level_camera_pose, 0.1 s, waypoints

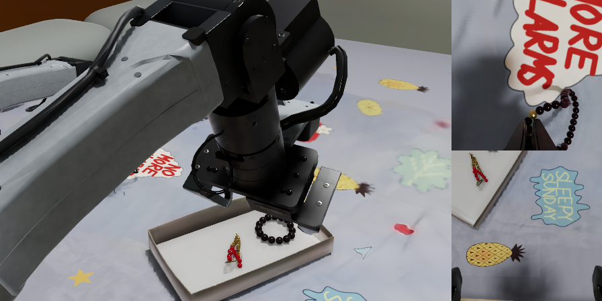R 45 302 407, 19 89 40, 89 2 -46, 97. L -252 517 903, 10 92 38, 96 1 -27, 6. Camera 852, 0 49 87, 100 0 0
R511575352519589540589502454097 L437629476510592538596501473006

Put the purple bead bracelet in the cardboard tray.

R511576352520590540588502453098 L438622477512590543596499473000
